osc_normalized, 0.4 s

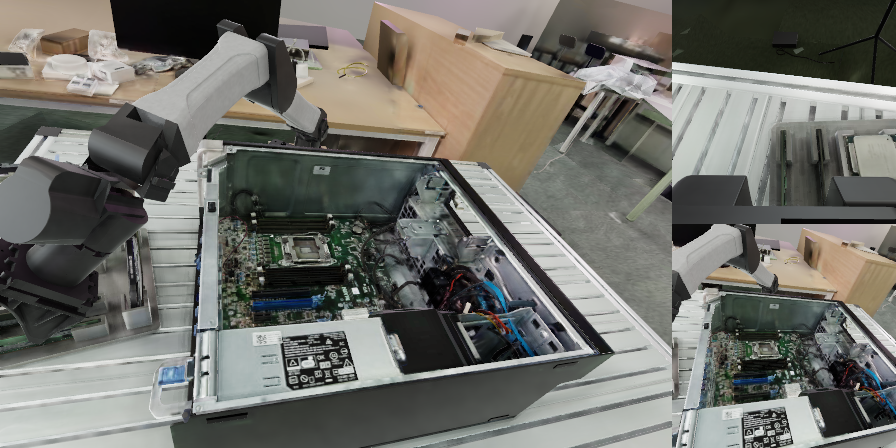R 615 -99 35, 53 -48 -69, -73 -68 -9, 16. Camera 764 221 464, -77 -10 -62, -29 93 22

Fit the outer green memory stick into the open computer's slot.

[-0.001, 0.002, 0.002, 0.000, 0.000, 0.000, 0.56]
